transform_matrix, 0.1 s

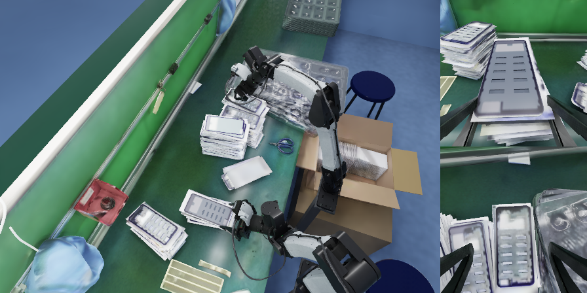R 479 -430 194, 49 -17 -85, -17 -98 9, 97. L 333 99 106, 94 1 -34, 3 -100 4, 84. Camera 221 440 1075, 22 -52 -83, -92 -39 0
right matrix: 0.853 -0.166 0.494 0.479 -0.095 -0.982 -0.165 -0.430 0.512 0.094 -0.854 0.194; gripper: 0.097
left matrix: 0.339 0.025 0.941 0.333 0.043 -0.999 0.011 0.099 0.940 0.037 -0.340 0.106; gripper: 0.084

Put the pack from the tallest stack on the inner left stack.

right matrix: 0.841 -0.152 0.520 0.497 -0.082 -0.985 -0.154 -0.436 0.535 0.087 -0.840 0.179; gripper: 0.098
left matrix: 0.335 0.025 0.942 0.332 0.050 -0.999 0.009 0.099 0.941 0.044 -0.336 0.107; gripper: 0.078
